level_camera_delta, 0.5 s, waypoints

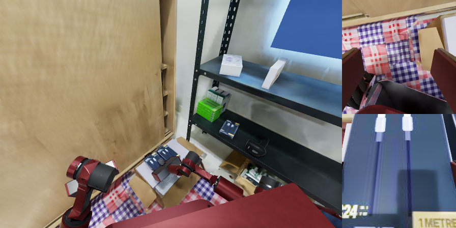R -75 808 452, -47 73 49, 73 0 68, 84. L -303 615 273, -20 94 28, 82 0 57, 59. Base. Head -14 40. Camera 1087, 0 64 77, 100 0 0

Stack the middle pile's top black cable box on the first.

R499472500501502500492 L500500500500500500501 B500500500 E500500
